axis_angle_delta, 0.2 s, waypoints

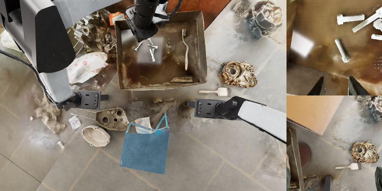R 272 -356 690, 44 -1 -90, -1 -100 0, 98. L 260 54 452, -11 21 -97, -81 -58 -3, 28. Camera 39 5 933, -1 3 -100, 7 -100 -3

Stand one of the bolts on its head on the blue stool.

left position: -0.2 -0.5 -0.3; rotation: -0.60 0.55 -0.59 1.2; gripper: 2.8
